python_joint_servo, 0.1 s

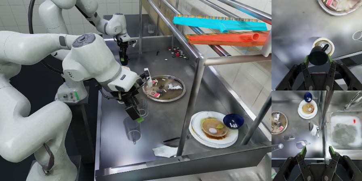R joints 141 72 -144 -162 49 117 -32, 368 -276 357, 48 2 -88, 2 -100 0, 87. L joints 51 -11 -18 -151 -8 144 60, 366 548 169, 8 2 -100, -32 -95 -4, 72. Camera 284 -774 850, 11 79 -61, 99 -13 1
right.servo_j([2.464, 1.262, -2.515, -2.823, 0.859, 2.039, -0.567])
right.gripper.move(0.087)
left.servo_j([0.891, -0.192, -0.308, -2.632, -0.142, 2.516, 1.041])
left.gripper.move(0.072)

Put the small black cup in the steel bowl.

left.servo_j([0.874, -0.291, -0.288, -2.729, -0.214, 2.520, 1.081])
left.gripper.move(0.032)
